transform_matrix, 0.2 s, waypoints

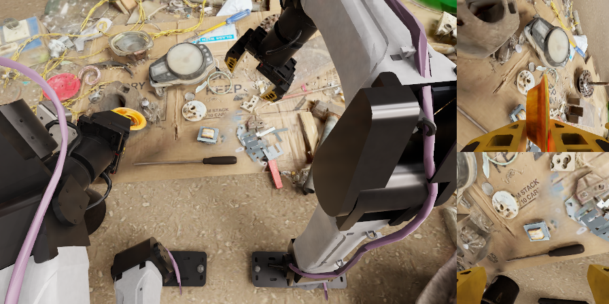R 367 -45 185, 6 41 -91, -49 -78 -39, 78. L 242 193 211, 81 -6 -58, 50 -44 74, 14. Camera 38 -9 573, 39 2 -92, 1 -100 -2
right matrix: 0.867 -0.494 0.064 0.367 -0.473 -0.778 0.412 -0.045 -0.154 -0.388 -0.909 0.185; gripper: 0.078
left matrix: 0.301 0.503 0.810 0.242 0.895 -0.442 -0.058 0.193 0.329 0.742 -0.584 0.211; gripper: 0.014

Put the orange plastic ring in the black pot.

right matrix: 0.888 -0.456 0.056 0.380 -0.447 -0.830 0.333 -0.087 -0.105 -0.321 -0.941 0.171
left matrix: 0.306 0.678 0.668 0.211 0.925 -0.377 -0.042 0.216 0.224 0.631 -0.743 0.200; gripper: 0.008
